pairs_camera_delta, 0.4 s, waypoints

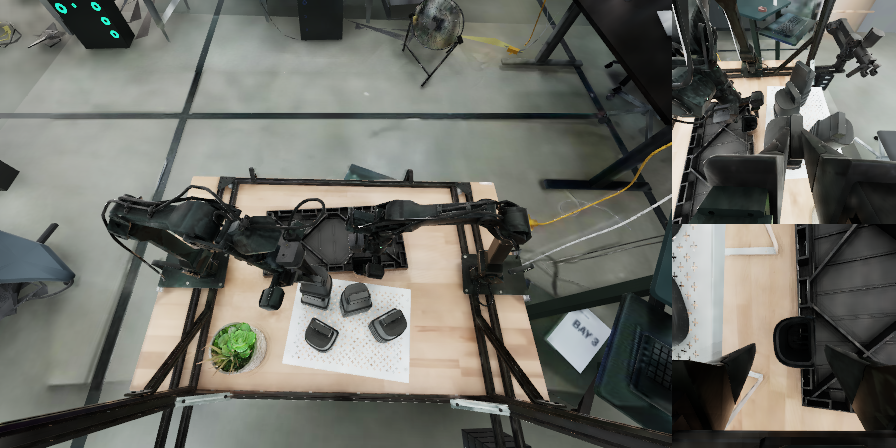R 93 115 845, -23 61 76, 2 -78 63, 79. L -55 116 597, 72 48 50, -22 84 -49, 11. Camera 941, 0 -43 -90

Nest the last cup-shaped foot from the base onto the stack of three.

R: position x=-4 y=+6 z=+8 rotation rx=+1.3 ry=+1.6 rz=-6.9 grip=+1 | L: position x=-2 y=+14 z=-2 rotation rx=+4.1 ry=-1.3 rz=+3.7 grip=-11
